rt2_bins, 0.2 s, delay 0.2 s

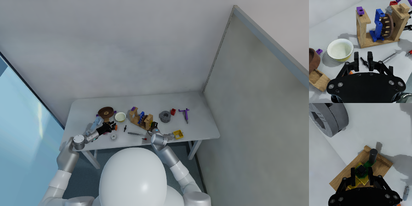R 585 -71 73, 78 12 -61, -61 37 -70, 25. L 556 214 151, 69 -66 -29, -69 -73 1, 15. Camera -57 -51 1142, 63 -3 -78, -3 -100 1

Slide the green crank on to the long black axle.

0 128 129 128 128 129 128 111 128 128 128 128 128 128 204
